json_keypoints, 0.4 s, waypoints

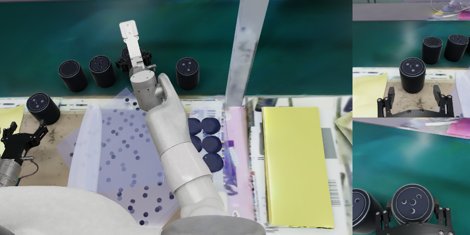R 611 -14 71, 81 29 -51, 34 -94 0, 69. L 357 239 113, 93 6 -36, 7 -100 0, 70. Camera -4 -201 853, 46 6 -89, 2 -100 -5
{"right": {"points": [513.7, -48.7, 132.4, 595.5, 28.2, 70.9, 625.8, -55.8, 71.0]}, "left": {"points": [245.1, 231.0, 155.4, 360.1, 193.6, 112.8, 354.0, 283.6, 112.8]}}

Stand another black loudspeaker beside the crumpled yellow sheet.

{"right": {"points": [508.7, -50.6, 165.5, 594.3, 17.7, 104.9, 618.1, -48.6, 104.9]}, "left": {"points": [245.3, 230.8, 155.7, 360.3, 193.4, 112.8, 354.0, 283.8, 112.8]}}
